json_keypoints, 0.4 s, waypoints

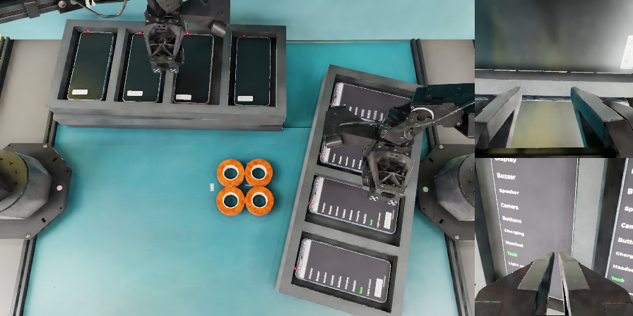R 0 -236 89, -32 8 -94, 92 -22 -33, 3. L 259 140 119, -1 1 -100, -100 0 1, 38. Camera -136 5 694, 29 1 -96, 0 -100 -1
{"right": {"points": [38.1, -245.3, 202.3, -11.0, -233.5, 92.9, 10.0, -238.6, 85.3]}, "left": {"points": [259.9, 139.8, 239.3, 229.6, 140.3, 119.6, 287.9, 140.5, 119.0]}}

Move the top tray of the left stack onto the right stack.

{"right": {"points": [74.5, -186.1, 257.4, 21.7, -194.2, 146.3, 76.5, -186.2, 134.1]}, "left": {"points": [224.5, 175.4, 273.2, 215.2, 151.4, 152.5, 269.2, 171.8, 158.2]}}
